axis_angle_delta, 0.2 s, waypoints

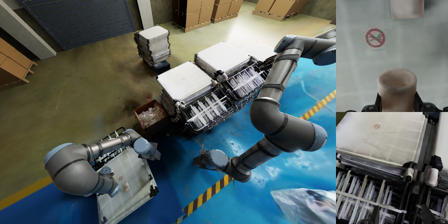R 614 -519 1118, 31 52 -80, 85 -52 0, 60. L -279 655 469, 20 17 -97, -67 74 -1, 44. Camera -105 3 1592, 49 14 -86, 15 -99 -7

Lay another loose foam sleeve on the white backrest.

right position: 0.0 0.0 0.0; rotation: -0.87 -0.03 0.50 0.3; gripper: 5.9
left position: -4.9 -1.2 -2.6; rotation: 0.34 -0.07 0.94 3.3; gripper: 2.5
